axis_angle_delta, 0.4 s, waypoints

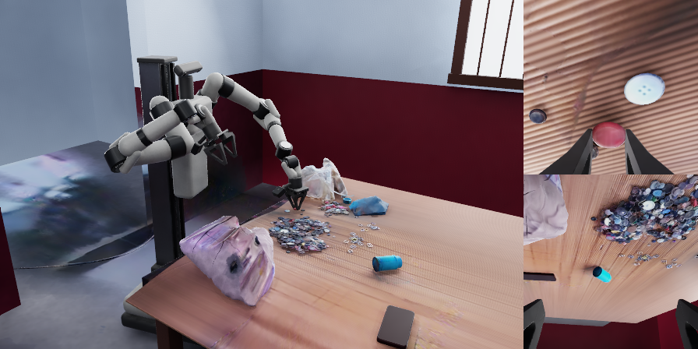R 279 -248 310, 56 0 -83, -2 100 -2, 89. L 440 76 13, 7 -1 -100, -82 57 -6, 22. Camera 909 -1657 811, -32 88 -34, 94 34 0

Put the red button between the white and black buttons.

left position: 0.0 0.1 -0.7; rotation: -0.20 -0.34 -0.92 0.9; gripper: 1.5
